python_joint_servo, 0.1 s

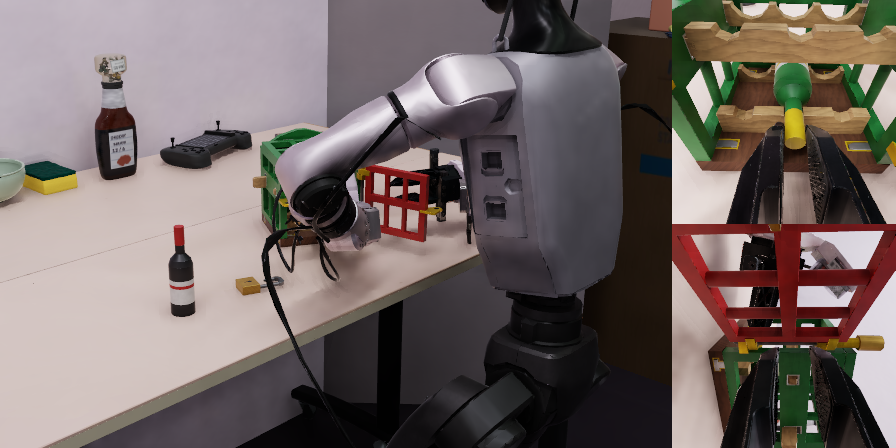R joints -46 -65 82 -5 -44 -14 -43, 239 -33 77, 35 94 -2, 0 2 100, 19. L joints -50 53 -96 -9 -58 -29 39, 310 52 36, 84 -47 -26, -49 -87 0, 12. Camera -585 954 466, 66 -68 -32, -72 -69 0
right.servo_j([-0.801, -1.139, 1.436, -0.088, -0.762, -0.236, -0.746])
right.gripper.move(0.019)
left.servo_j([-0.871, 0.924, -1.673, -0.155, -1.019, -0.512, 0.681])
left.gripper.move(0.012)

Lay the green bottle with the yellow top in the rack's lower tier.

left.servo_j([-0.866, 0.929, -1.669, -0.161, -1.016, -0.518, 0.679])
left.gripper.move(0.027)
